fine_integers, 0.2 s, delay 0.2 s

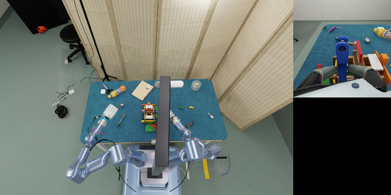R 382 -49 172, -3 94 -35, 100 3 -1, 15, tips -6 77 131, -4 117 139, -12 86 85, -30 86 81, -49 91 78. L 351 317 270, 33 5 -94, 82 -51 26, 21, tips -8 72 134, -6 118 141, 5 86 85, 23 87 81, 41 93 78. Camera -154 43 1403, 49 1 -87, -1 -100 -1
38232,-4915,17159,-14430,-14746,-9991,1496,-609,7707,13144,-407,11696,13857,-1216,8584,8535,-3005,8556,8064,-4916,9083,7799,35117,31668,27035,25848,14874,4688,2131,-792,7195,13373,-596,11845,14066,464,8571,8534,2260,8688,8114,4113,9336,7840

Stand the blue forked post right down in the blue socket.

37956,-3534,17175,-13900,-14343,-10334,0,-610,7697,13148,-406,11689,13854,-1216,8584,8535,-3008,8555,8077,-4913,9083,7790,35117,31664,27037,25836,14883,4675,2709,-792,7207,13369,-593,11756,14032,469,8569,8550,2260,8688,8114,4113,9336,7840
